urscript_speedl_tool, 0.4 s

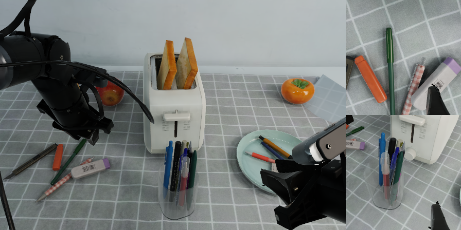R 156 330 246, -45 55 71, 84 -2 55, 25. L -163 423 401, 6 97 23, 94 2 -35, 29. Camera 525, 2 67 74, 100 -3 0

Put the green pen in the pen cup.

speedl(in_tool([0.000, 0.000, 0.000, 0.00, 0.00, 0.00]), a=5) # right
rq_move(188) # right
speedl(in_tool([0.005, -0.043, 0.020, -0.02, -0.20, -0.06]), a=5) # left
rq_move(181) # left
